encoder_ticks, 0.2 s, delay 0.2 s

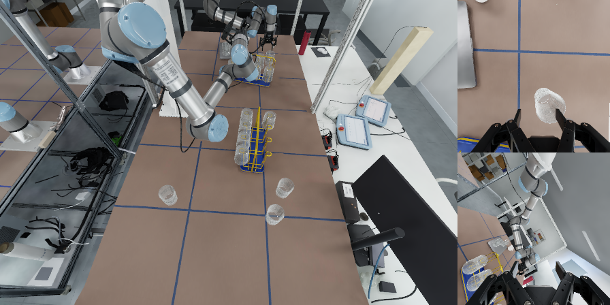R joints 41 -44 94 3 118 -30, 423 68 518, 1 100 -1, 50 0 87, 88. L joints -71 -113 -70 -110 -131 -120, 672 612 120, 6 0 -100, 100 -1 6, 80. Camera 403 -1122 1004, -2 57 -82, 100 5 1
2518,1546,3114,2080,3386,1711,88,1237,762,1248,796,558,686,80

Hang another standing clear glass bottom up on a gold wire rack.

2518,1546,3114,2080,3386,1711,88,1254,760,1282,752,565,666,39
